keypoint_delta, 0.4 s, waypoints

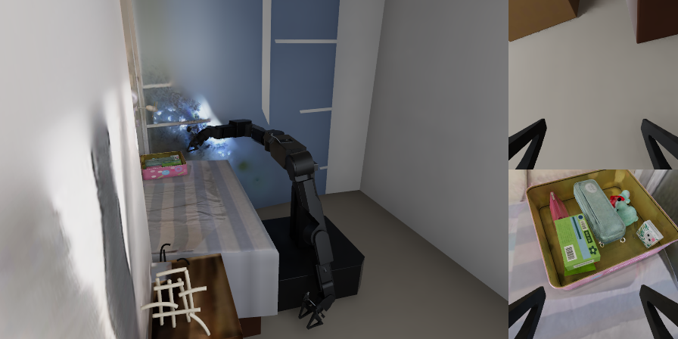R -414 631 1972, -74 67 3, 2 -2 100, 97. L 251 1288 1202, -71 58 -40, -25 32 91, 99. Base. Camera 796, 0 37 93, 100 0 0

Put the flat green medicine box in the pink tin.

R500499500499499496500499505 L500500500499501504502498496 B500500500
